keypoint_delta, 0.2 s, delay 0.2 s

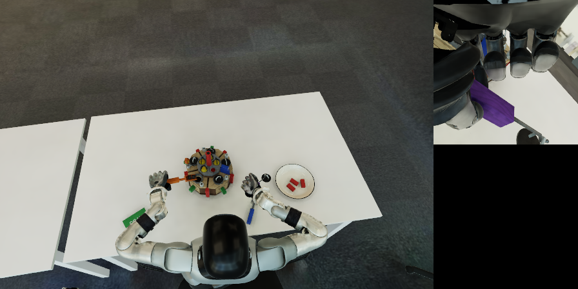R 131 981 431, 35 88 32, 68 -1 -73, 16, tips -11 -82 133, -12 -111 133, 2 -82 86, 16 -84 82, 28 -86 76. L -230 976 463, 36 89 29, -32 -17 93, 17, tips 16 82 133, 14 112 132, 17 82 84, 30 83 78, 44 87 71. Camera 1121, -2 83 56, 100 2 0

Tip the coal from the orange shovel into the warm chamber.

R500500500511500488489500512t500500500i500500500m500500500r500500500 L526478508468518469456512501t500500500i500500500r500500500
